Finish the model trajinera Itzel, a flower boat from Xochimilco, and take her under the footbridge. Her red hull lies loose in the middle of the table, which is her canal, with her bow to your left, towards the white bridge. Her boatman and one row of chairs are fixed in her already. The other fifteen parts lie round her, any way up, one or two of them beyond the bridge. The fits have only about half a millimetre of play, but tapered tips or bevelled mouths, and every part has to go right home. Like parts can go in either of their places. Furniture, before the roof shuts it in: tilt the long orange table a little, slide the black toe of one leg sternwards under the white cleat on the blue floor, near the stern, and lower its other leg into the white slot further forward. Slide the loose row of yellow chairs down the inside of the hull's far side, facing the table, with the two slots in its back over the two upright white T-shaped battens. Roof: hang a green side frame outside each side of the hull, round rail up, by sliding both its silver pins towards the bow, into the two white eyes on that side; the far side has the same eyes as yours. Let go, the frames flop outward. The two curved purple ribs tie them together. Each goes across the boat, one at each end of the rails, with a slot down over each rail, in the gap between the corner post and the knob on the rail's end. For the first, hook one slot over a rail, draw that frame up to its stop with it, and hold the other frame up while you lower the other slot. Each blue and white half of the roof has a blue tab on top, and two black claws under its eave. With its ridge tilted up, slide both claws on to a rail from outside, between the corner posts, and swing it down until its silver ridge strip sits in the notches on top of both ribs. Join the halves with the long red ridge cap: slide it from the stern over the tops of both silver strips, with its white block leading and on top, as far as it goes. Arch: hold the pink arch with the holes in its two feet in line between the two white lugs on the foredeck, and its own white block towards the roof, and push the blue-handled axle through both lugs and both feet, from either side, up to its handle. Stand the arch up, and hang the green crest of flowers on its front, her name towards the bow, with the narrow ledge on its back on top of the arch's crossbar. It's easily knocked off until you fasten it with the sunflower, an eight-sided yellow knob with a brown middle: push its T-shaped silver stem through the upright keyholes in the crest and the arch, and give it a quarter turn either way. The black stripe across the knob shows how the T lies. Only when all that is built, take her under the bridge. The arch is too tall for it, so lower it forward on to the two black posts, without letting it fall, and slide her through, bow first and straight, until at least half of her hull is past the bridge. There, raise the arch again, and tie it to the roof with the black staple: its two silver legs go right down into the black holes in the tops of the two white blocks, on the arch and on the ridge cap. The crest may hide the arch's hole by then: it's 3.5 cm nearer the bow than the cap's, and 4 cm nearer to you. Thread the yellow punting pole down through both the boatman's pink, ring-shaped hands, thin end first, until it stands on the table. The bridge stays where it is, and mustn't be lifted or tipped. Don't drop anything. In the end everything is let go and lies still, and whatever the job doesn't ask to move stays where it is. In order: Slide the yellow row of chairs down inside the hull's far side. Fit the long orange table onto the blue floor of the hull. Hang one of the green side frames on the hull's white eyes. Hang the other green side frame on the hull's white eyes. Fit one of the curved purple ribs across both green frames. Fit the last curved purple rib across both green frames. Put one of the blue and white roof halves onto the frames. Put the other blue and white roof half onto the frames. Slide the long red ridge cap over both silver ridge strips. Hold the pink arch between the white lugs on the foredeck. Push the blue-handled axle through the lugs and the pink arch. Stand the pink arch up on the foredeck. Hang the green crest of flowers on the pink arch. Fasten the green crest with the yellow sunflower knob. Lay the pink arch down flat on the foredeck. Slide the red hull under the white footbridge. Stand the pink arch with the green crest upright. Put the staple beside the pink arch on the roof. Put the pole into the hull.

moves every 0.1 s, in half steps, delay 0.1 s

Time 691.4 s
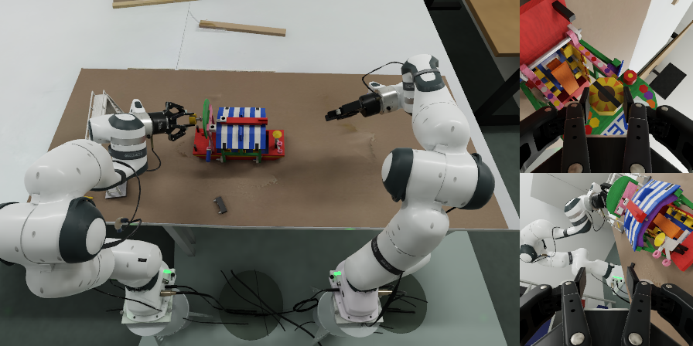C563 R561713411404518478507590543052e600653323 L444736424572549549500429570038e402647290

L510502498
L507502498
L504502498
hold
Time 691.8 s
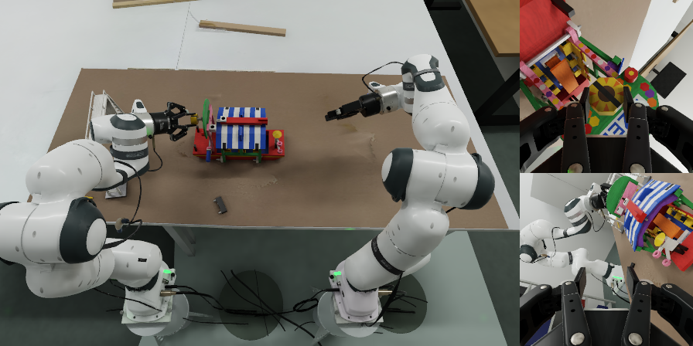C563 R561713411404518478507590543052e600653323 L445736424572548549499429570038e402647290

hold
hold
hold
hold
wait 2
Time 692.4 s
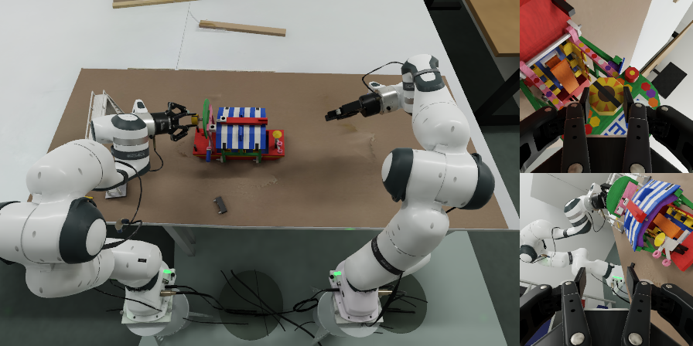C563 R561713411404518478507590543052e600653323 L446736424572549549500429570038e402647290

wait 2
L501500499
L503500500
L506500500
L507498498497500500490
L508498499
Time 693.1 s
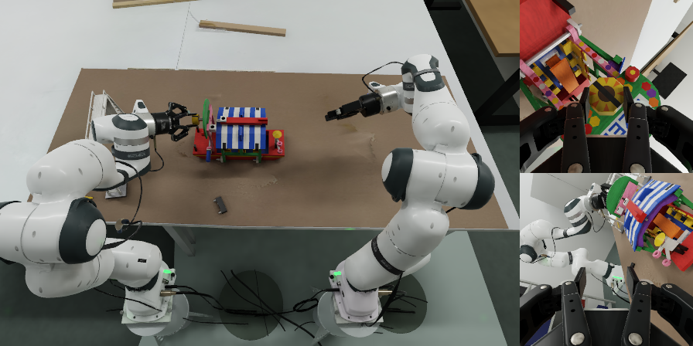C563 R561713411404518478507590543052e600653323 L447736424572549549499429571038e402647290

L508498499
L507498501
L509498502499500504490
L509496502
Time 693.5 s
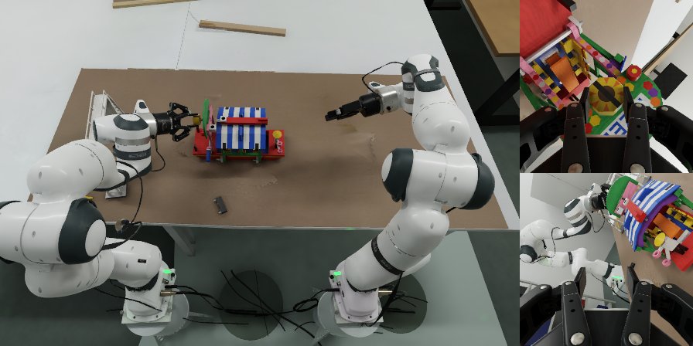C563 R561713411404518478507590543052e600653323 L447736424572549549499430571038e402647290

L511496502
L513496501
L513496501
L513496501
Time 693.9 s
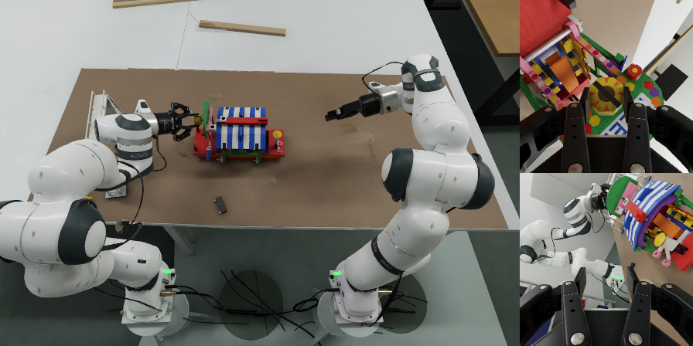C563 R561713411404518478507590543052e600653323 L449736424572550549500430572038e402647290

L514496502500500503490
L514496502
L514496502502500504490
L514496502
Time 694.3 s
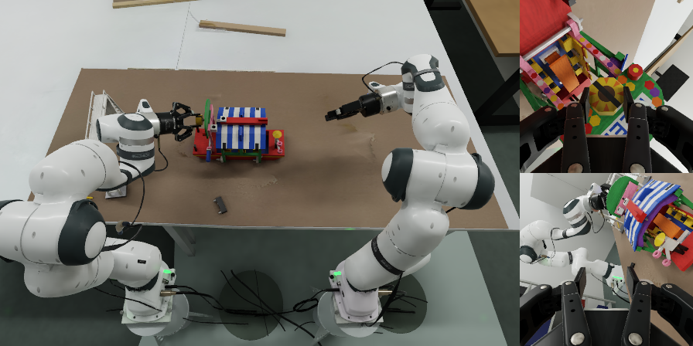C563 R561713411404518478507590543052e600653323 L450736424571550549500430572038e402647290

L516496500
L517496502499502504490
L518496500
L521498500
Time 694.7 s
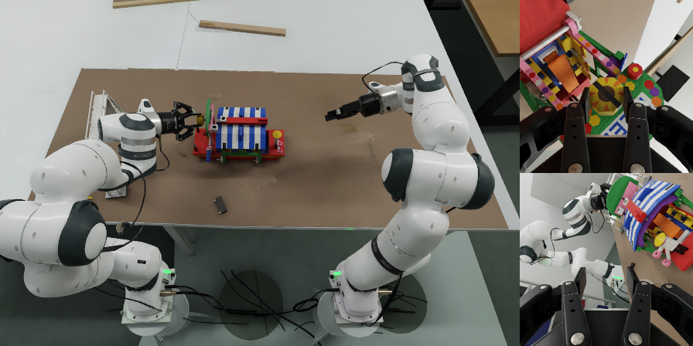C563 R561713411404518477507590543052e600653323 L451736424571551549501430572038e403647290

L518498500500502506490
L517498502
L518498500
L518498500
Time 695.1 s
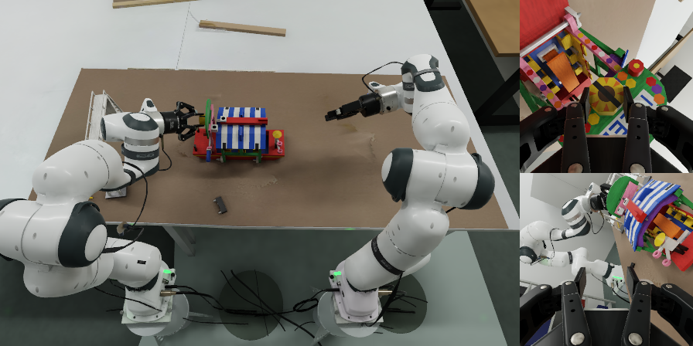C563 R561713411404518477507590543052e600653323 L453736424570552549502430572038e403647290

L518500500
L517500502
L516500500
L513500501
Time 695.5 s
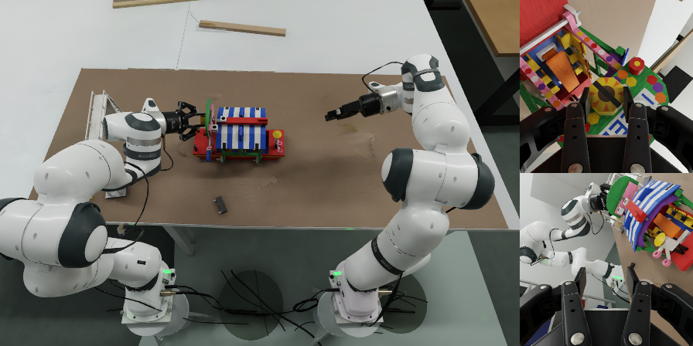C563 R561713411404518477507590543052e600653323 L454736424570552549502430571038e403647290

L510500501
L510500501
L509500502
L507500501
L504500501
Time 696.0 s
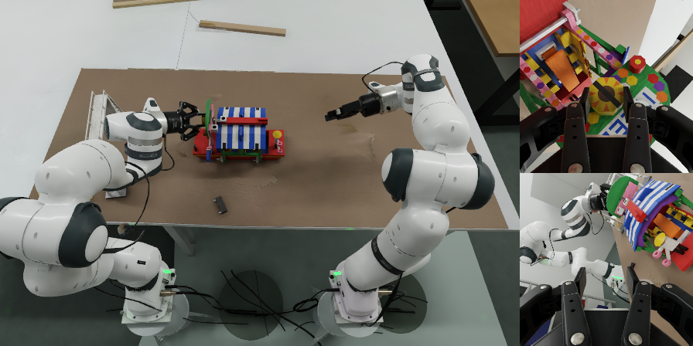C563 R561713411404518477507590543052e600653323 L455736424570552549503430571038e403647290

hold
hold
L501500501483500501490
L500500500467500501490
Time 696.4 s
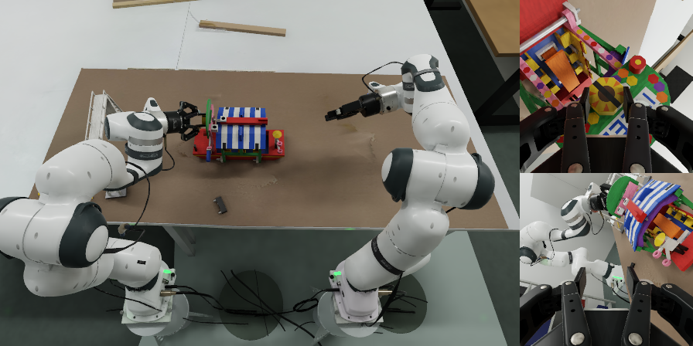C563 R561713411404518477507590543052e600653323 L455736424570553549503431572038e404647290

L500500500453502501490
L500500500448504499490
L500500500445504499490
L500500500445502499490
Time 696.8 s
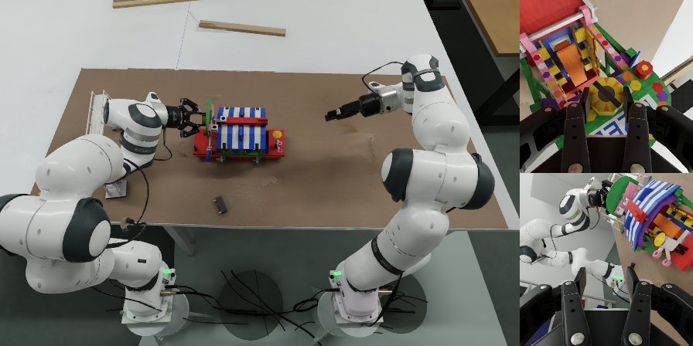C563 R561713411404518477507590543052e600653323 L455736424569562537502447585038e404647293

L500500500442502499490
L500500500442502499490
L499500499442502499490
L499500499442502499490
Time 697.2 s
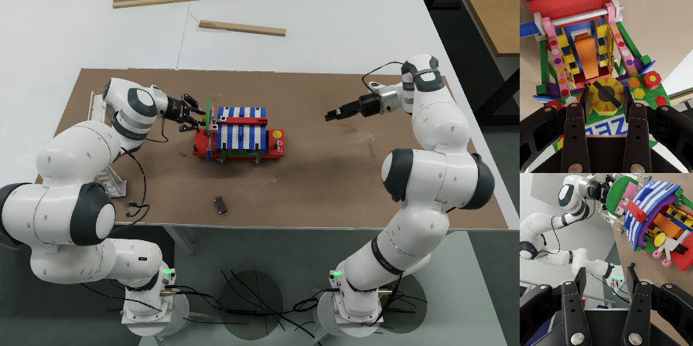C563 R561713411404518477507590543052e600653323 L455736424569569519501473596038e404647300

L499500499442502499490
L499500499441502501490
L496500499441504501490
L494500500441504501490
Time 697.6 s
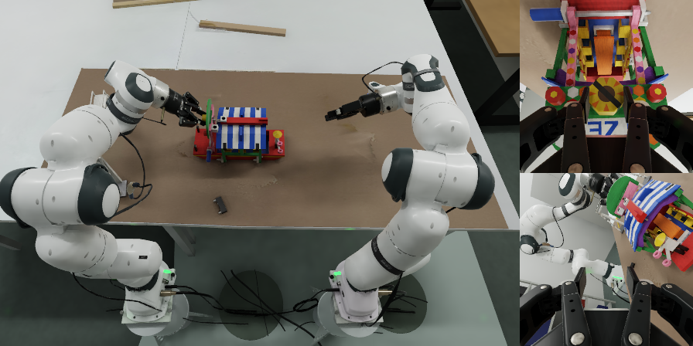C563 R561713411404518477507590543052e600653323 L456736423570571499500501600038e404648310

L493500499441504501490
L492500501441502501490
L492500501441502501490
L492500501441504501490
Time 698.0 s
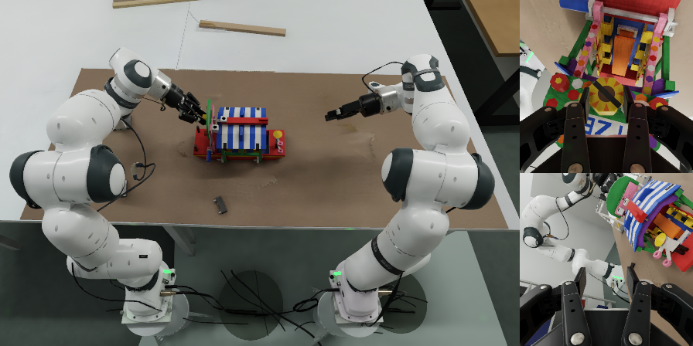C563 R561713411404518477507590543052e600653323 L456736423571567479500529596038e403652323

L489500501441504501490
L489500501441504501490
L489500501441504501490
L487500499442504502490
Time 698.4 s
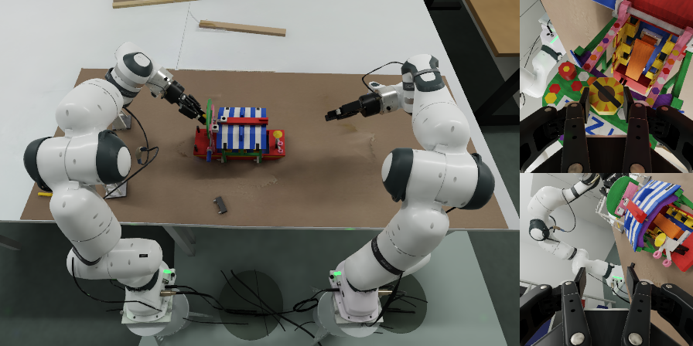C563 R561713411404518478507590543052e600653323 L456736423572557461501555583038e402658336

L487500499458504503490
L489500501475504502490
L489500501486504501490
L489500501493502502490
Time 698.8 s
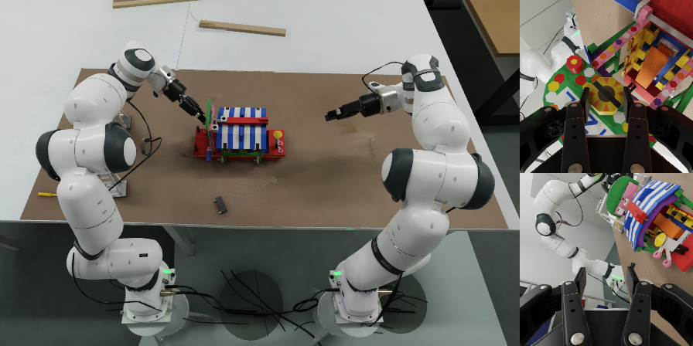C563 R561713411404518478507590543052e600653323 L456736423571549450502571571038e401664345

L489500501
L489500501
L489500501
L490500499
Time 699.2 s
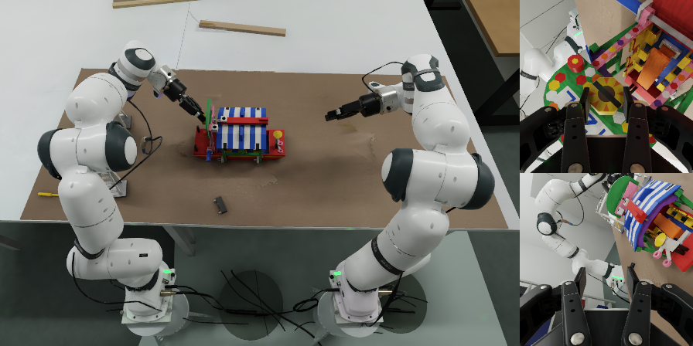C563 R561713411404518478507590543052e600653323 L455736423571548448502572569038e401665346

L490500499
L493500499
L496500499
hold
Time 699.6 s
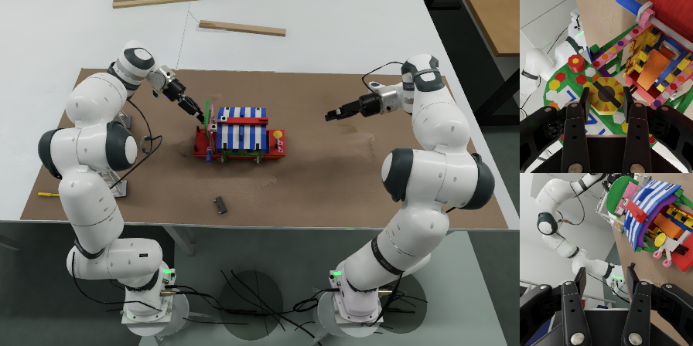C563 R561713411404518478507590543052e600653323 L455736423571547448502573569038e401665347

hold
hold
hold
L499502499501500501522
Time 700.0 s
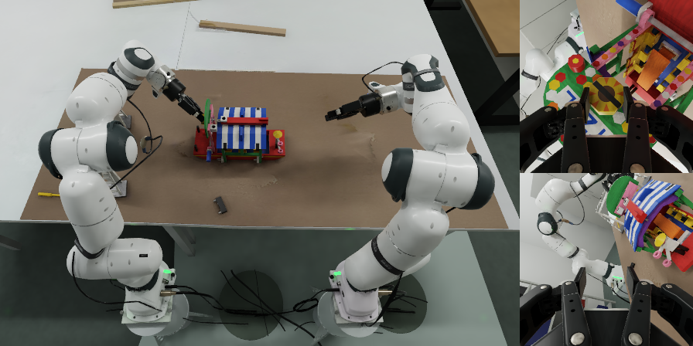C563 R561713411404518478507590543052e600653323 L455736423571547448502573569038e401665347

L499502499501500501522
L499502499500500500522
L499502499500500500518
L500502497500500500506
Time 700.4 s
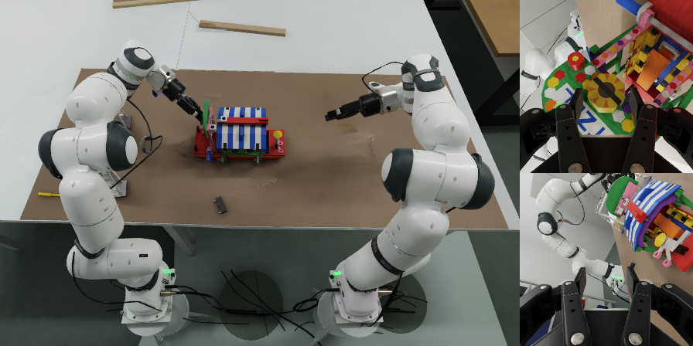C563 R561713411404518478507590543052e600653323 L454736423571548448502572569057e401665347

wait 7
L489492506
L475484516
L463476524
L454468531
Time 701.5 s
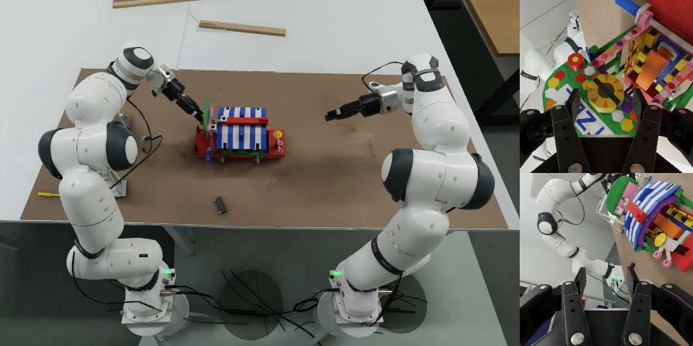C563 R561713411404518478507590543052e600653323 L453735424571548448502572569060e401666347

L448458523502504507500
L446450516504508514500
L455444490509514526500
L465438467515516535500
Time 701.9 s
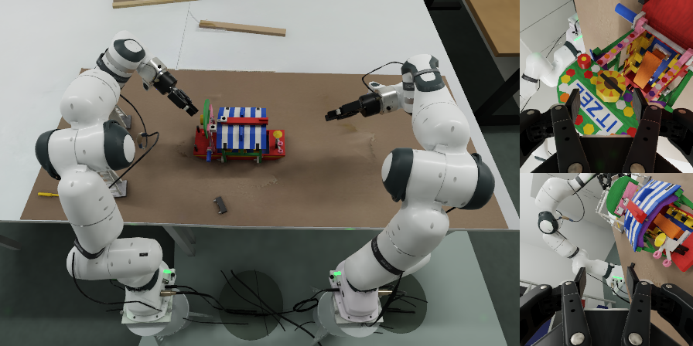C563 R561713411404518478507590543052e600653323 L446730426568553449500570571060e399665346

L475432446517518541500
L483428432520518544500
L488432426520518544496
L492442421520516544500
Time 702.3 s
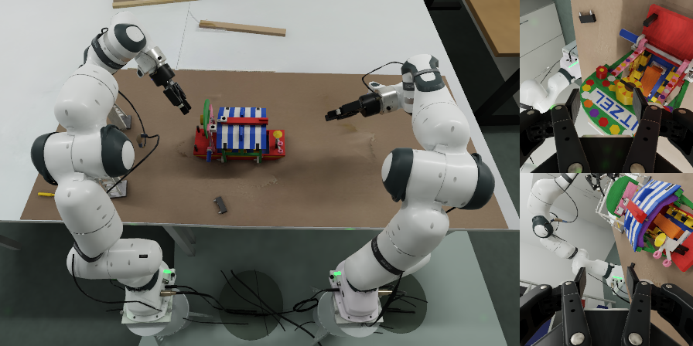C563 R561713411404518478507590543052e600653323 L442722420550570449494562578060e402660339

L502456422520516544493
L512466426520514544500
L526476432521514545494
L534484437523514544500
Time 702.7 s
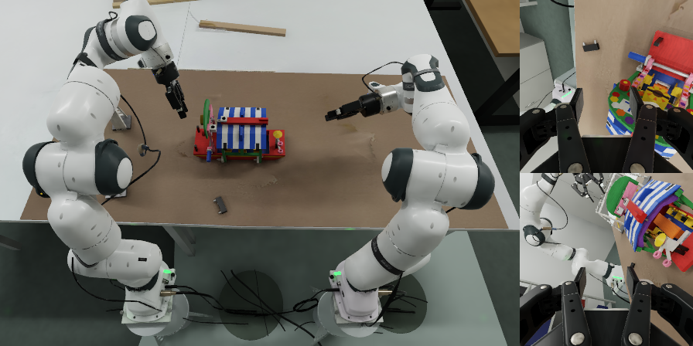C563 R561713411404518478507590543052e600653323 L442713410527584453489551585054e406653327

L548492443523514544495
L556498448523514544500
L563506457523514544495
L565510466523516544500
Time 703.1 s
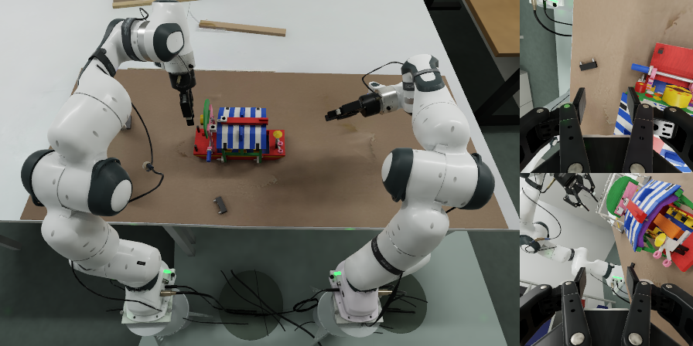C563 R561713411404518478507590543052e600653323 L450711402502592461487539591049e410650317

L563516483524516542494
L561520498524516542500
L558526516524514542494
L557532532523514544500
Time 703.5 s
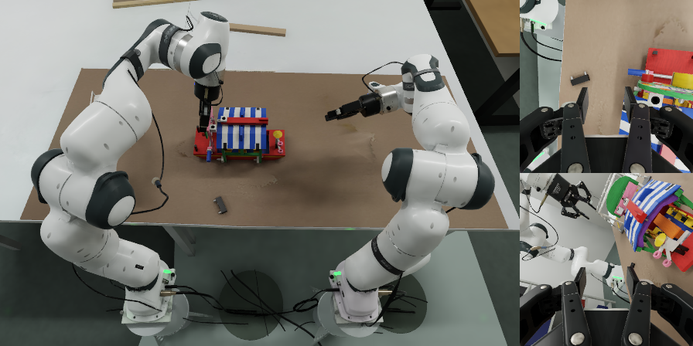C563 R561713411404518478507590543052e600653323 L459712398477594474490524596043e414650315

L557538553521514543500
L559542569521514543500
L554544572518512540500
L548542566515508535500
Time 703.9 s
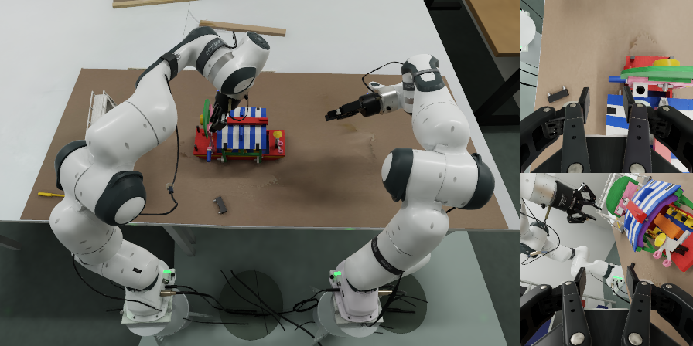C563 R561713411404518478507590543052e600653323 L466717403454588490496510599040e420653320

L539536556512506529500
L525520538507502519500
L513518528504498514500
L504516520502496510500
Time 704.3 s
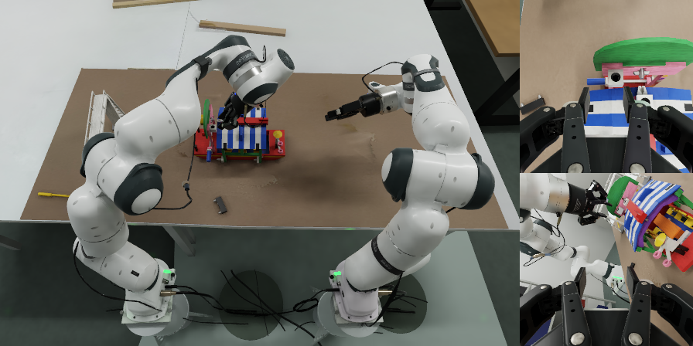C563 R561713411404518478507590543052e600653323 L471723410441581499502502600040e427658328

L498516517502496510500
L499518513502498510500
L501514508502498507500
L499514504
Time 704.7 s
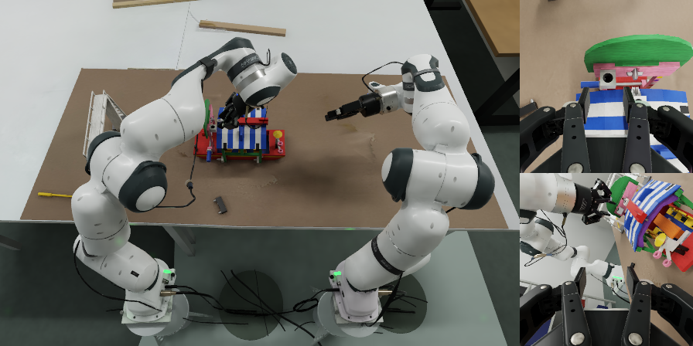C563 R561713411404518478507590543052e600653323 L470725413438579501502501600040e429659330

L496514502
L493518502
L490520502
L490518502
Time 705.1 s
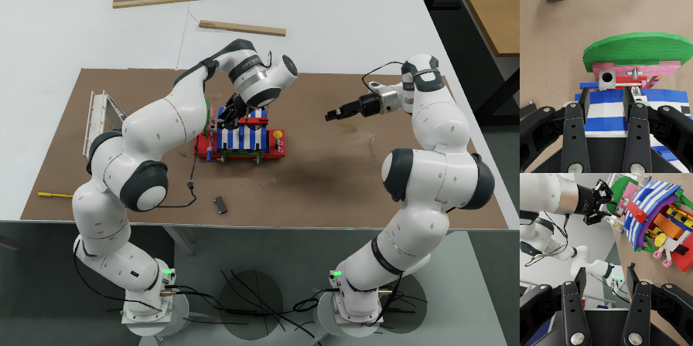C563 R561713411404518478507590543052e600653323 L470726413437578501503501600040e429660330

L493514505
L495512506
L495510506
L495510506
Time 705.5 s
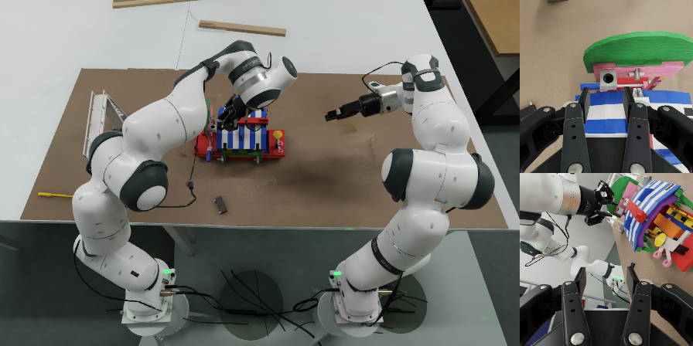C563 R561713411404518478507590543052e600653323 L470727412437578500502502600040e429660330

L496510504
L496508504
L499506501
hold
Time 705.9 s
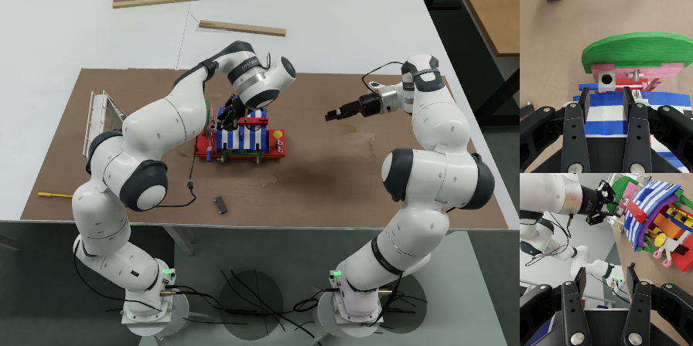C563 R561713411404518478507590543052e600653323 L469728413437578500501501600040e429660330

hold
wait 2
L494510500
L483518501
L483518501
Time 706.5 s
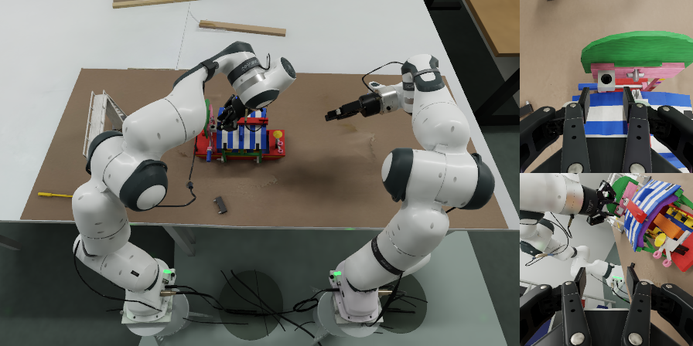C563 R561713411404518478507590543052e600653323 L469729413437578500501501600040e429660330

L480520498
L480516496
L481512494
L483510495
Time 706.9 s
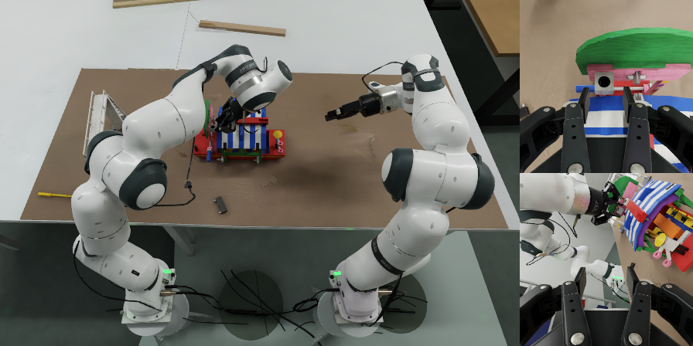C563 R561713411404518478507590543052e600653323 L467733414437577499501501600040e428660331

L483510495
L483510495
L486506495
L486504495
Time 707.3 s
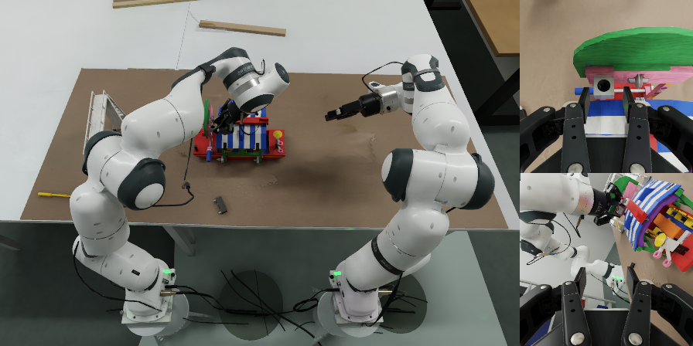C563 R561713411404518478507590543052e600653323 L465735414437577499501501600040e427659330

L486504495
L488500495
L491498495
L493494496
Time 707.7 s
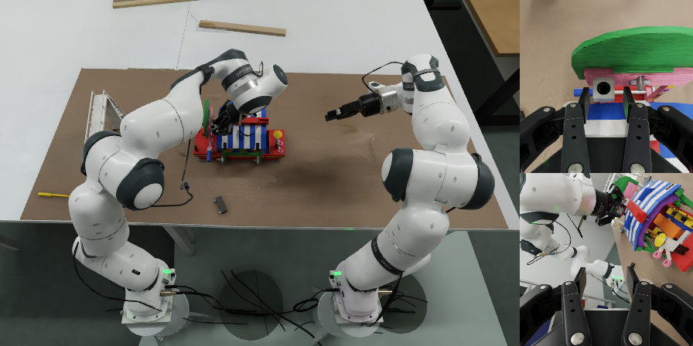C563 R561713411404518478507590543052e600653323 L464736414437577500501501600040e427659330

L494494495
L494494495
L494494495
L496494496
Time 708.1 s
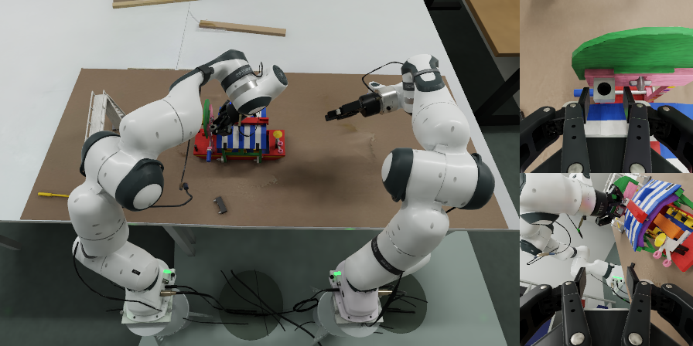C563 R561713411404518478507590543052e600653323 L464736414437577500501501600040e426658329

L497496497
hold
hold
hold
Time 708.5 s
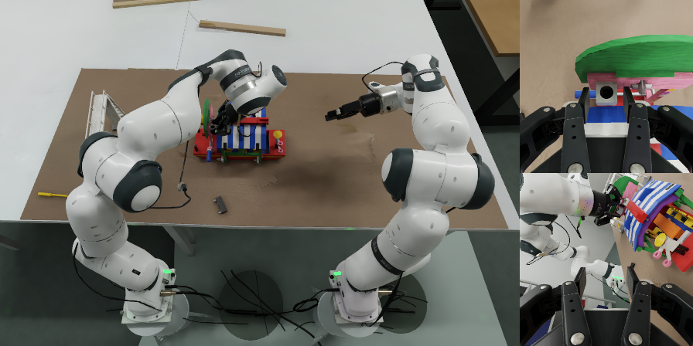C563 R561713411404518478507590543052e600653323 L463735413437577501501500600040e426658328

hold
L500502500500498497460
L503502500500500497460
L503502497499500499461
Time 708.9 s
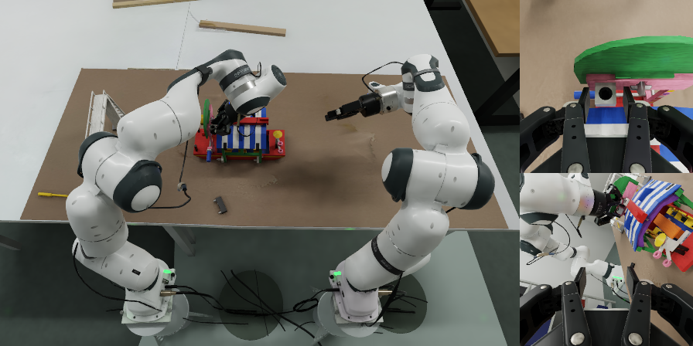C563 R561713411404518478507590543052e600653323 L463736413437578501501500600033e426658328

L503500497499500499475
L503500497499500499477
L503500497499500499477
L503500497499500499477
L503500497
L503500497
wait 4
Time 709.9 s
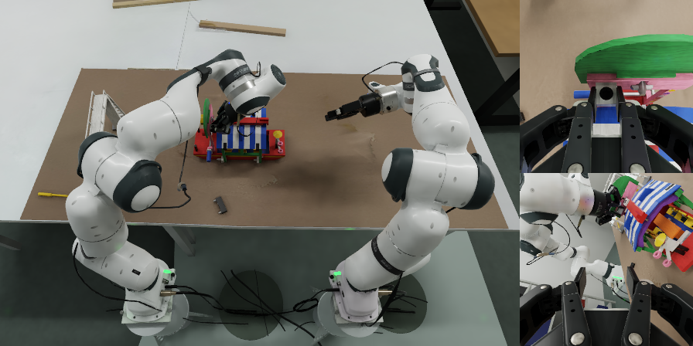C563 R561713411404518478507590543052e600653323 L463736413437578500501500600023e425657328

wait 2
L484500500499500486490
L467498498500500470490
L446498500499500456490
L429498501501500450490
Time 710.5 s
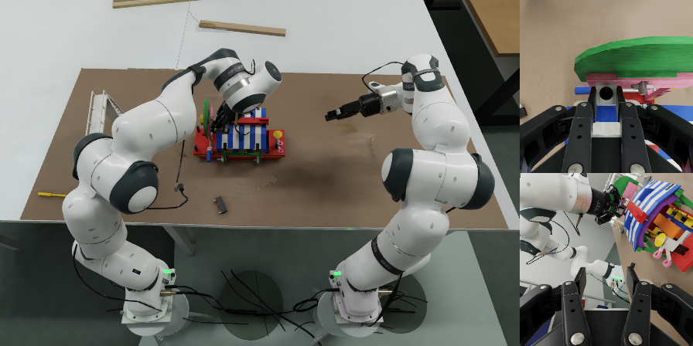C563 R561713411404518478507590543052e600653323 L462736413444583499500501600023e423656325

L421502499503502449490
L418506499504502447490
L419512498505502449490
L420516496505502449490
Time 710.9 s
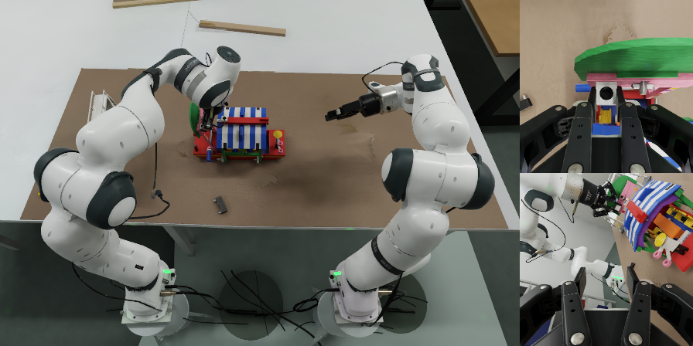C563 R561713411404518478507590543052e600653323 L454735414471596497500503600023e413650313

L422522498505502449490
L425526498504502450490
L429532499504502450490
L432536498506502451490
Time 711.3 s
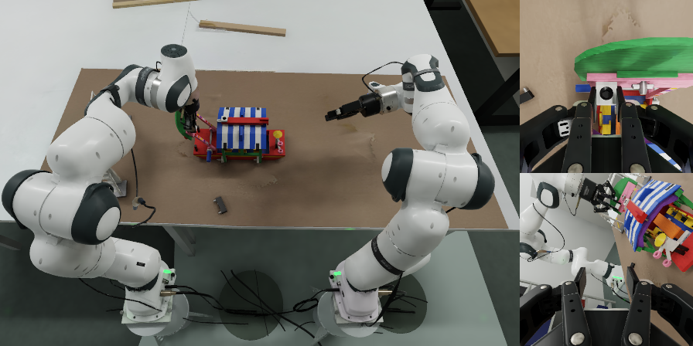C563 R561713411404518478507590543052e600653323 L444738413501600498500502600023e407647303

L436542500504502453490
L439544499504502453490
L443548501503502452490
L451550502503502454490
